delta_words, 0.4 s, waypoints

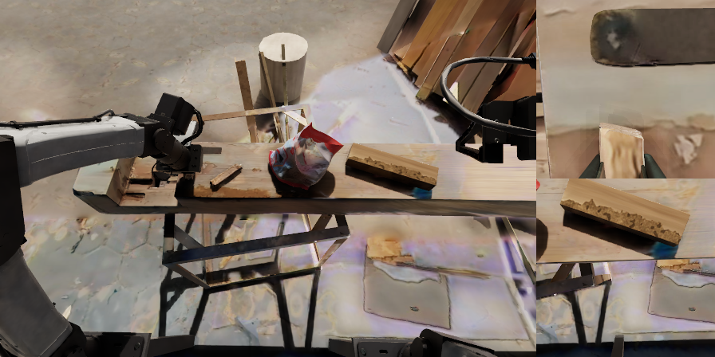R 311 276 212, 1 89 46, 100 1 -4, 98. L -211 568 372, 1 94 35, 100 0 -4, 17. Camera 585, -1 86 50, 100 1 0

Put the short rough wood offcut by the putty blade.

R right 0 L left 2 away 4 tipaway 1 ccw 1 close 17
